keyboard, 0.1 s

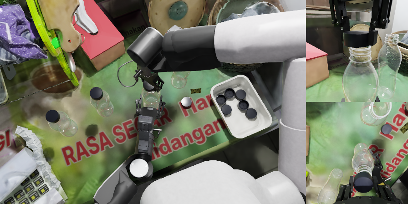R -10 876 317, 0 100 1, 76 0 -65, 39. L -7 1018 312, 12 21 97, 99 0 -12, 62. Camera 1104, 0 96 28, 100 0 0

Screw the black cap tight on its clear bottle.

R> f1 x5 L> x41
